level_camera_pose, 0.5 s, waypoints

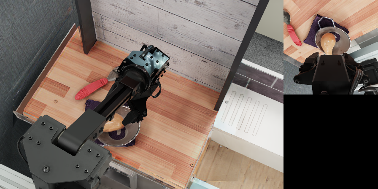R -38 754 307, -40 90 -19, 46 2 -89, 49. Camera 869, 0 91 41, 100 0 0
R491689327460590481546502411049

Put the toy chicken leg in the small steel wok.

done
